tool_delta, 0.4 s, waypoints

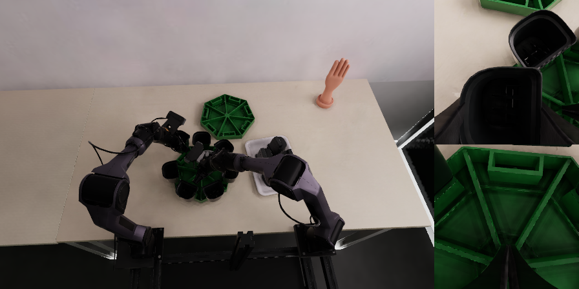R -75 971 457, -41 87 27, 54 0 84, 0. L -155 875 530, 27 88 38, 79 2 -62, 60. Camera 1010, -1 86 50, 100 1 0

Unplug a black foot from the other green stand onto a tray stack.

R507513450502497515500 L527498412502499489486
